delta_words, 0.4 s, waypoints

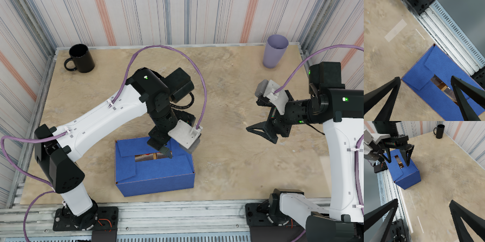R 191 626 371, -69 66 30, 41 1 91, 88. L -14 717 335, 31 93 -19, -61 4 -79, 88. Camera 936, -1 87 50, 100 1 0

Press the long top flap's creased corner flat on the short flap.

R right 1 up 6 near 3 ccw 1 tipleft 1 open 3 L left 8 up 29 near 1 tipaway 3 tipright 3 open 2
